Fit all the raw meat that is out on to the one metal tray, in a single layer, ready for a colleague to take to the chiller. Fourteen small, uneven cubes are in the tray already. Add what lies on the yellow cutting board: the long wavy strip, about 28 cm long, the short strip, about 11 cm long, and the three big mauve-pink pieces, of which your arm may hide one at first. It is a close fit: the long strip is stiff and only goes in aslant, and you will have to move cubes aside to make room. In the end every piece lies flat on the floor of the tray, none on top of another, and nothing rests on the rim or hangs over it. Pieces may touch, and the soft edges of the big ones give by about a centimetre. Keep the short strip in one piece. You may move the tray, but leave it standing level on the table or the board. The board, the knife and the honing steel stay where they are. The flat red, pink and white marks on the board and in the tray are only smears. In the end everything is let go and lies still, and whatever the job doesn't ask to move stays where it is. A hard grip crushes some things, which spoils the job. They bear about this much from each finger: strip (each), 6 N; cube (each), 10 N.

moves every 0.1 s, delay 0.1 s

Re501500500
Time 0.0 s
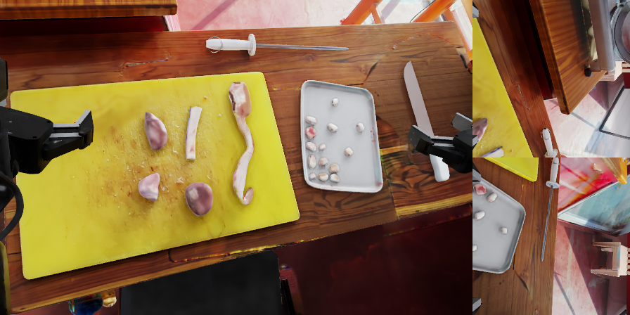C569 R624630316473561575594502533107e627619200 L461629306518558579598499479107e466617188

R501502500e503499499
R502503499499499499500e507497498
R503505498499498498500e510495497
R504506499499498498500e513493495
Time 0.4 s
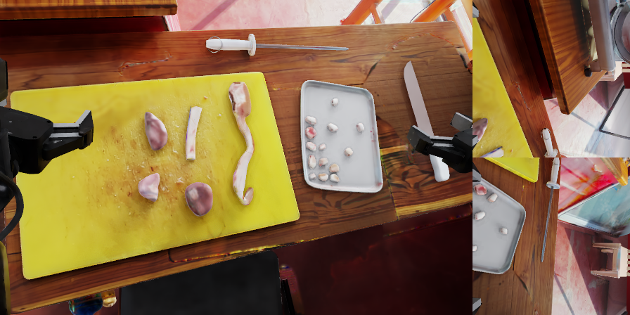C569 R624630316472561574594502534107e629618200 L461629306518558579598499479107e466617188

R505508498498498498500e516491495
R506508498498497498500e519489495
R506508497499497498500e521487494
R507508497498497498500e523485493
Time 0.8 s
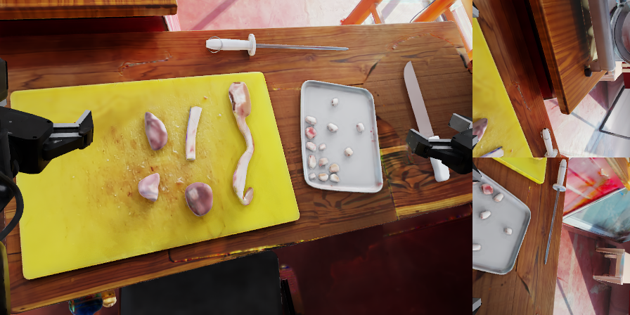C569 R625632315470562572593500538107e636614198 L461629306518558579598499479107e466617188

R508509496497497498500e525483495
R509507498498497499500e526480496
R509507498498498499500e527478496
R510506498498499499500e528475498
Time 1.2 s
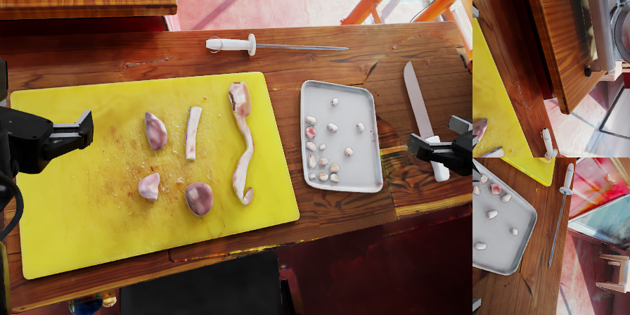C569 R627635315467564569591500542107e646607196 L461629306518558579598499479107e466617188

R509505498497499500500e529473500
R510503499497499501500e529472502
R510501501497500502500e528470505
R511500503497502502500e527468508
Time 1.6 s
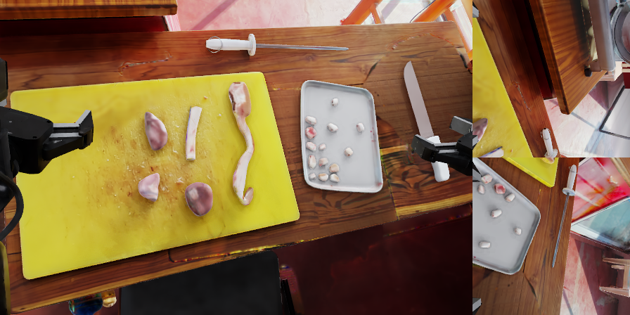C569 R629635315465565567590504544107e657596196 L461629306518558579598499479107e466617188

R511498505497503502500e526467511
R510497507496504502500e525467514
R510496510496505503500e523466518
R509495512496506503500e521466520
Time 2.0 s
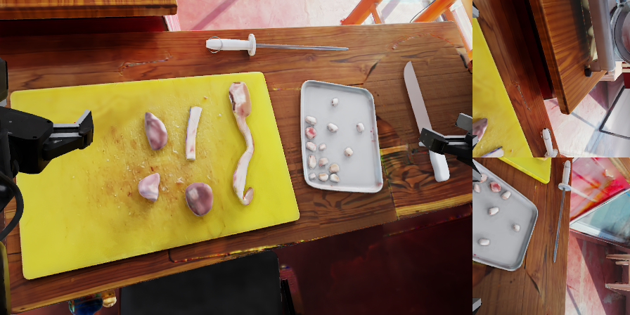C569 R632634317465566566592511539107e668583201 L461629306518558579598499479107e466617188

R509496514495507503500e518467523
R507496517495508504500e516468527
R507496519494510504500e513469529
R506498520493511503500e510471532
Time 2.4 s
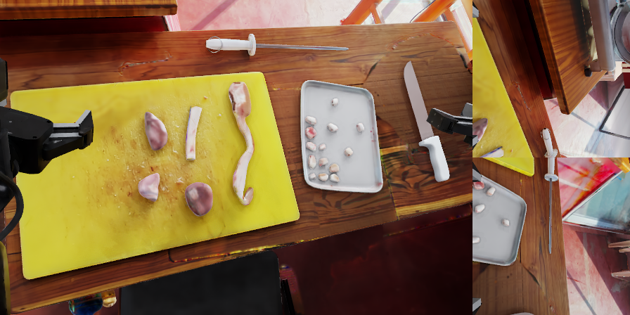C569 R634631324467568566594520526107e675570211 L461629306518558579598499479107e466617188

R505499521493511503500e507473534
R503502521492511503500e504476536
R501505521491512502500e501479538
R498507521490513502500e498482539
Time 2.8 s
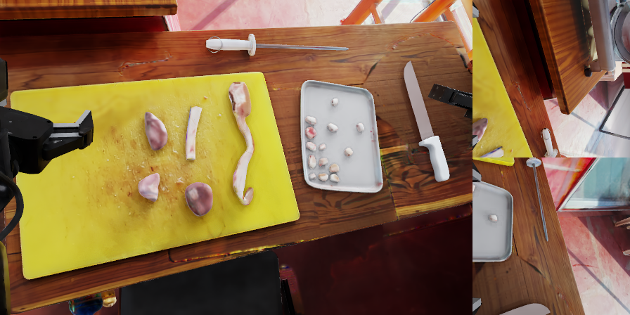C569 R636630333474573563596527507107e678559225 L461629306518558579598499479107e466617188

R496510519490513502500e496485539
R495513517489513502500e493488538
R492516513488513502500e491491537
R490517510488513501500e489494536
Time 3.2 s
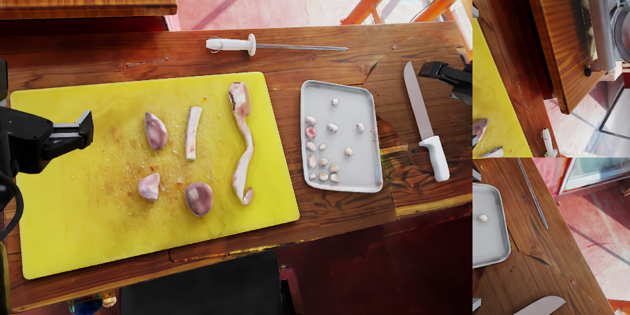C569 R634634340483582555593531483107e677553241 L461629306518558579598499479107e466617188

R488518507487513501500e487496535
R485520504486512501500e486499534
R484521500486511500500e484501533
R482522497486511500500e484503530
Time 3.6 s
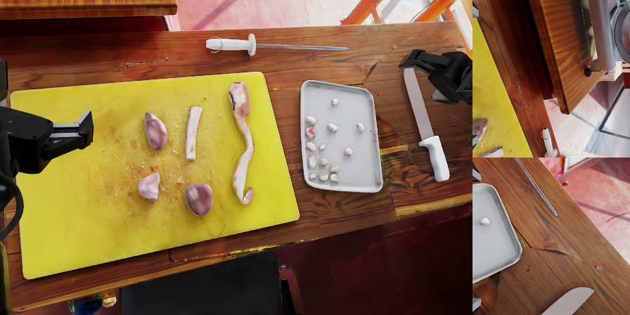C569 R628641343490591540587527459107e672551255 L461629306518558579598499479107e466617188

R481521494486510500500e483505528
R480520491486509500500e483506525
R480519489487508500500e484506522
R481518488487508500500e484507520
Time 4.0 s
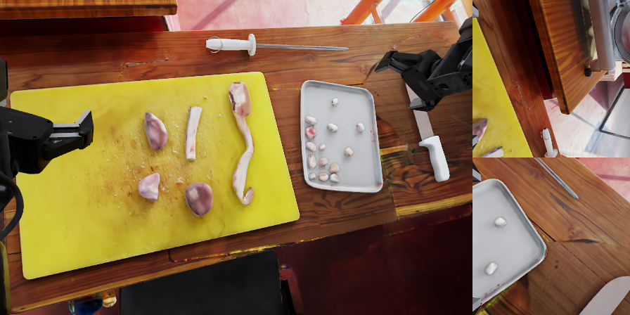C569 R620650340494597522579518442107e665553266 L461629306518558579598499479107e466617188

R482516487488507500500e485507517
R483513487489505499500e487507515
R485512487490505499500e488507513
R486510489492504500500e490506510
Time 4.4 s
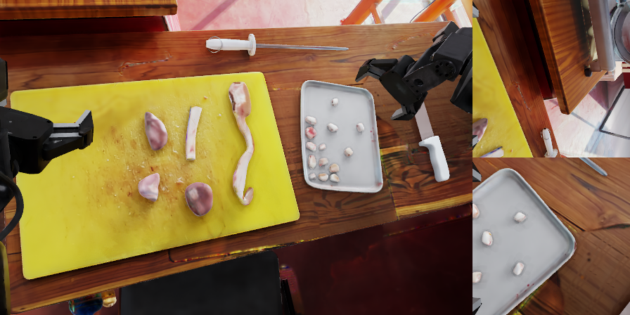C569 R613655334495600505573507432107e660556273 L461629306518558579598499479107e466617188

R489507491494503500500e492504508
R493505494495502500500e494503505
R496503496497501500500e496502503
R498502498e499501501
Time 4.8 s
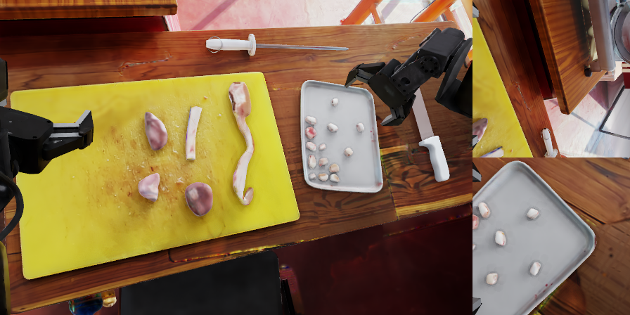C569 R609658331495600497570501429107e657557276 L461629306518558579598499479107e466617188

hold
hold
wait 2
R500509500500500500460
R500516501500499500460
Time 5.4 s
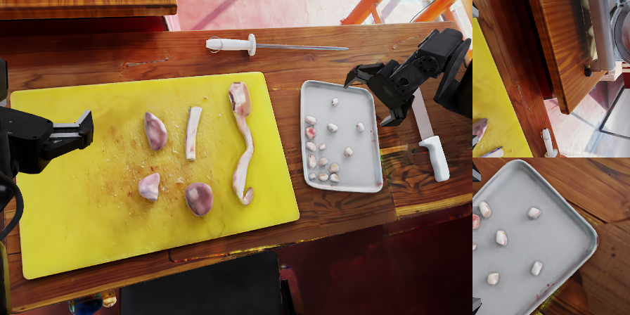C569 R609659331495600497570501429103e656558277 L461629306518558579598499479107e466617188

R501520501500499499460
R502521501500499499460e497521499
R502521501499499500460e498524497
R500522499499500501460
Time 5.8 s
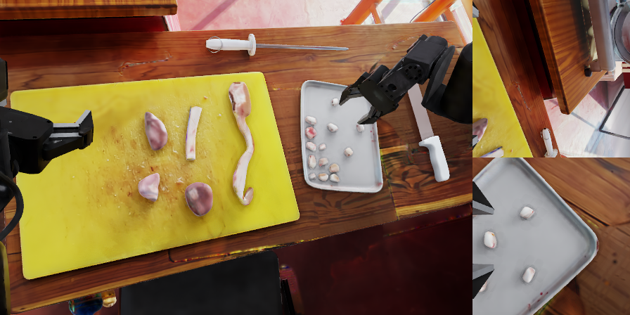C569 R609666332496600497572501430046e654563278 L461629306518558579598499479107e466617188

R501521500500499500470
R500520500500498500483
R501522500499499500494e495521498
R501523499e495524496
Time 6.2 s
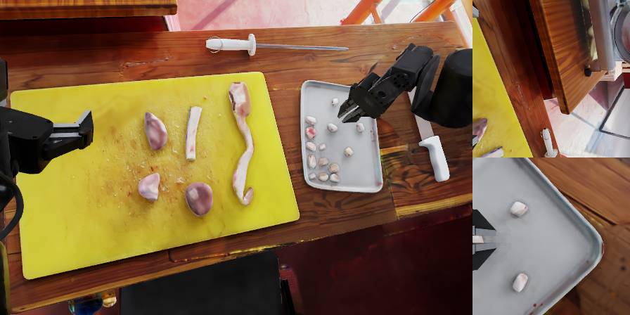C569 R609674332496600497573501431007e652569278 L461629306518558579598499479107e466617188

R492516490
R485507482
R481501480
R484500480
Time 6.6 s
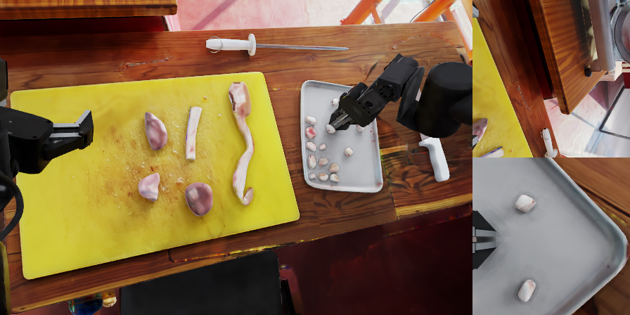C569 R605679328495600496572501431006e652574277 L461629306518558579598499479107e466617188

R495489490500498500500e509504490
R505478498e513499488
R515477499501493501500
R519480493501486500500
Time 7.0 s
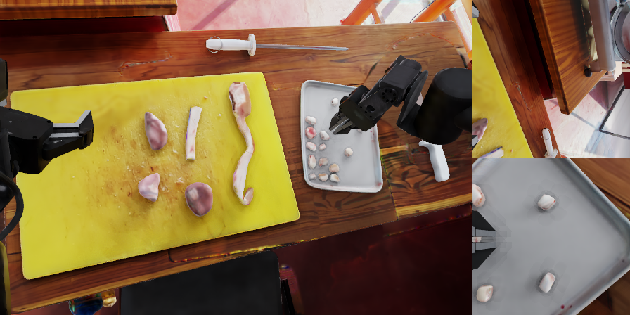C569 R604674324495600496575500434006e655574273 L461629306518558579598499479107e466617188

R524482492500485499500
R524483492500485500500
R521486494500488500500
R517488495500490500500
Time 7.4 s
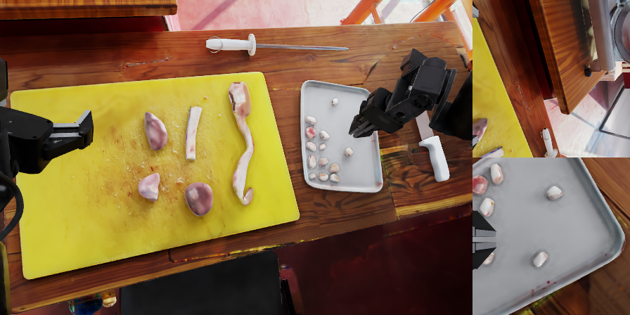C569 R612667321497600495587500451006e661569269 L461629306518558579598499479107e466617188

R509493498501494500500
R504498500
hold
hold
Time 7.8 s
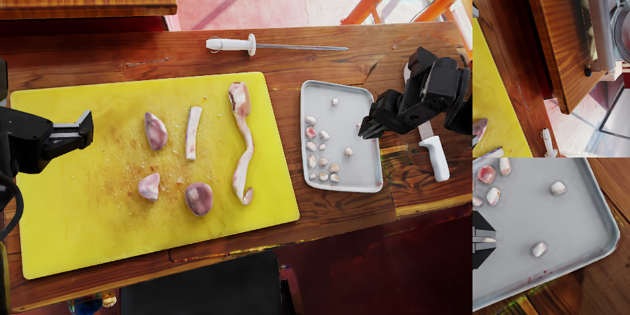C569 R615665320497600495591501458006e663567267 L461629306518558579598499479107e466617188

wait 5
R500507500500496500500
R500514500500491500500
R499520498499487500500
R499524497499486500500
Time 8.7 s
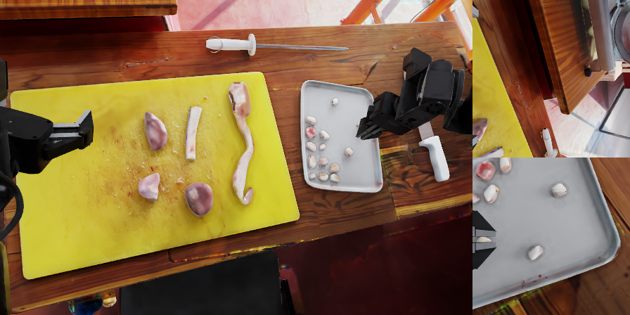C569 R615668320497600496594501466006e661568268 L461629306518558579598499479107e466617188

R500525497499490499500
R500524497499494499500
R498517489
R497510482
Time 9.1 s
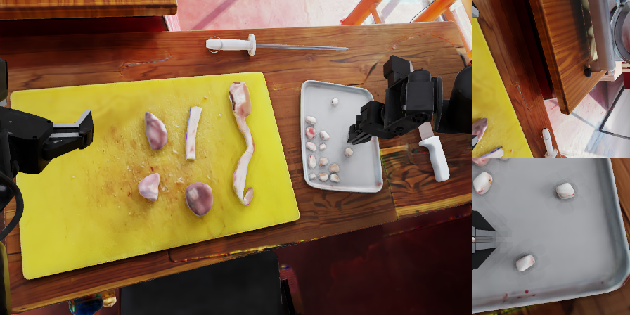C569 R615677319498600495598501478006e658571272 L461629306518558579598499479107e466617188

R496505476
R497502474
R496501473
R495501473
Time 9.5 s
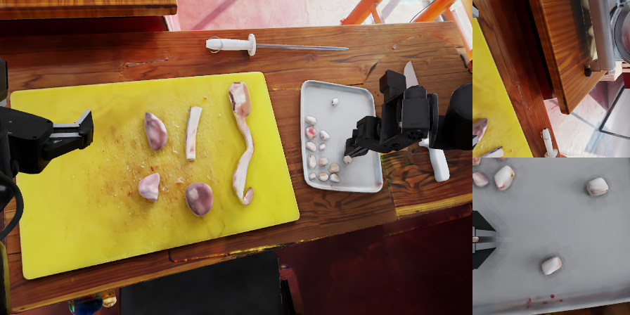C569 R613679311498600495598501479006e661571268 L461629306518558579598499479107e466617188

R495502473
R496502474
R498492486
R500482498
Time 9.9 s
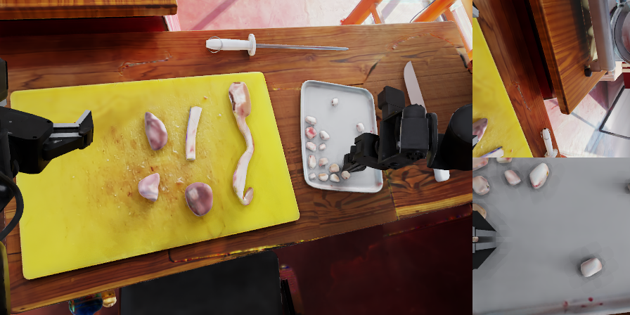C569 R611679302498600495598500479006e664571264 L461629306518558579598499479107e466617188

R495472507500500500534
R489466508501500501534
R487471507501500501523
R490478505500500500507
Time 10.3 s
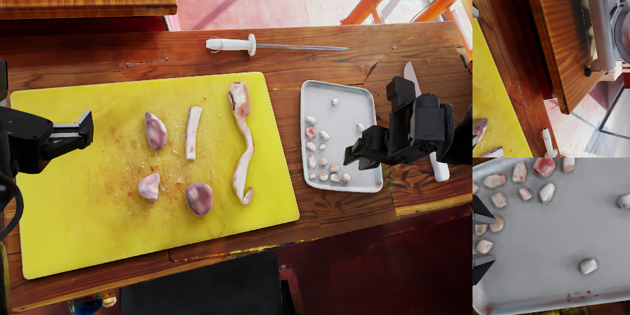C569 R609668303498600494598501478036e666568263 L461629306518558579598499479107e466617188

R494488503
R497496502
hold
hold
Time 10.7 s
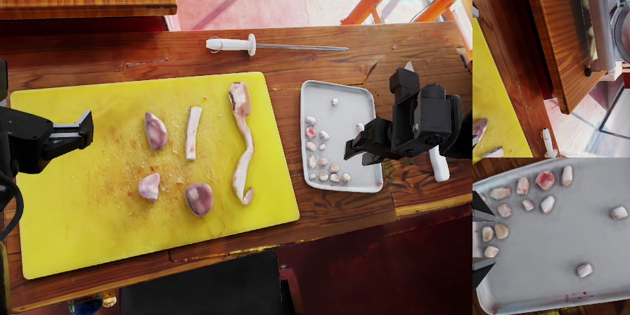C569 R607664304498600494598501478040e665566264 L461629306518558579598499479107e466617188

R484499501501498500500
R470499503502496500500
R472499501502496501500
R474500501502497500500
R468500502502497499500
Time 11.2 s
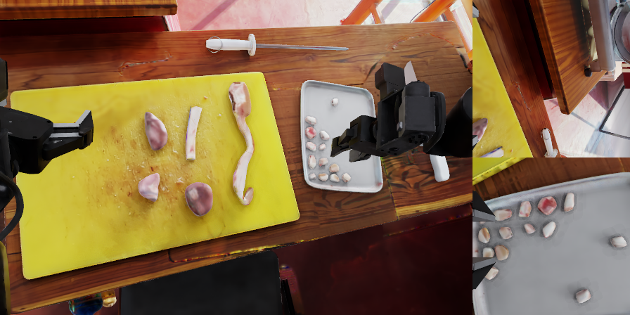C569 R598663305498600497598501482040e662568268 L461629306518558579598499479107e466617188

R463499501502495500500
R464499501502495500500
R464500502503496500500
R464500502503496500500
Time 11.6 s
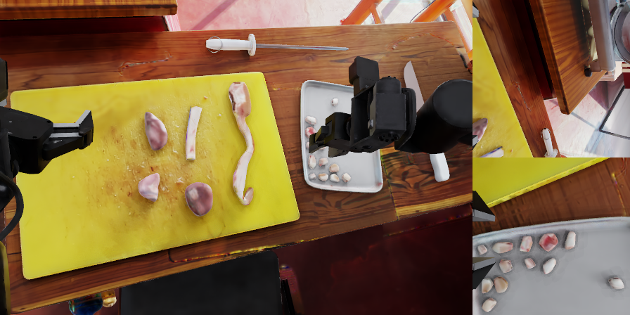C569 R584663307499600501599501487040e654572275 L461629306518558579598499479107e466617188

R465500501502496500500
R464500503502496500500
R466500504502496500500
R466500503503496500500
